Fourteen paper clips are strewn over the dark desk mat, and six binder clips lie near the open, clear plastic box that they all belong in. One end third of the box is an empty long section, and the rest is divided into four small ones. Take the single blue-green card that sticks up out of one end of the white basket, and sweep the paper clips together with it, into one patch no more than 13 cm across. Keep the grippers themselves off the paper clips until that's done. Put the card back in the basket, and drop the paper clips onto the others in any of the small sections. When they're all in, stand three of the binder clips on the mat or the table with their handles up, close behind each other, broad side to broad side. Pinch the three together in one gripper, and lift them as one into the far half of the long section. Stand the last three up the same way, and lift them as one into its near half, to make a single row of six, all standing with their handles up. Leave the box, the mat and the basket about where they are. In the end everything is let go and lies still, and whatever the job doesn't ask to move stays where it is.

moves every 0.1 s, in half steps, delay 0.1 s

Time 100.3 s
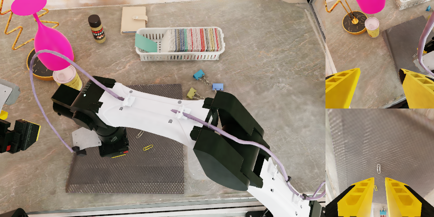C563 R469661304504600502474499596021 L419635310517584552593503465080

R500506496
R500504496
hold
hold
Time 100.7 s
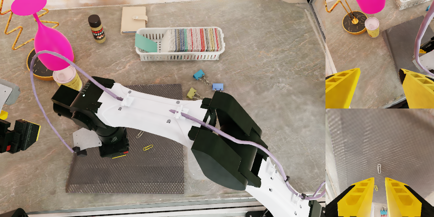C563 R469662304506600501474500597021 L419635310517584552593503465080

hold
hold
hold
hold
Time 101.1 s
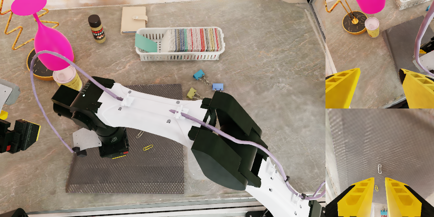C563 R469662304506600501474501597021 L419635310517584552593503465080

R497516501
R496536503
R494548504503500504500
R492560503
R496560503
R496552503502500501500
